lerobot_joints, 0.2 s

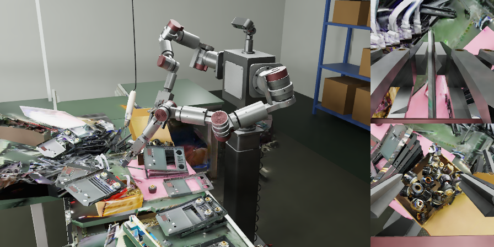R joints 23 86 -30 -79 91 47 63, 450 -69 177, 43 29 -86, 55 -83 0, 83. L joints 19 87 -37 -36 -57 55 2, 654 124 85, 41 -43 -81, -68 -73 4, 10. Camera 938 1738 880, -32 -88 -34, -94 34 0
{"right_j1.pos": 23.1, "right_j2.pos": 86.3, "right_j3.pos": -29.6, "right_j4.pos": -78.7, "right_j5.pos": 90.8, "right_j6.pos": 46.8, "right_j7.pos": 62.7, "right_grip.pos": 100, "left_j1.pos": 19.1, "left_j2.pos": 86.8, "left_j3.pos": -37.2, "left_j4.pos": -36.3, "left_j5.pos": -56.7, "left_j6.pos": 54.7, "left_j7.pos": 1.9, "left_grip.pos": 12}

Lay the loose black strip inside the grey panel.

{"right_j1.pos": 23.0, "right_j2.pos": 86.1, "right_j3.pos": -29.5, "right_j4.pos": -78.3, "right_j5.pos": 91.0, "right_j6.pos": 46.7, "right_j7.pos": 62.1, "right_grip.pos": 100, "left_j1.pos": 20.9, "left_j2.pos": 83.5, "left_j3.pos": -37.9, "left_j4.pos": -42.1, "left_j5.pos": -56.3, "left_j6.pos": 56.5, "left_j7.pos": 2.3, "left_grip.pos": 0}
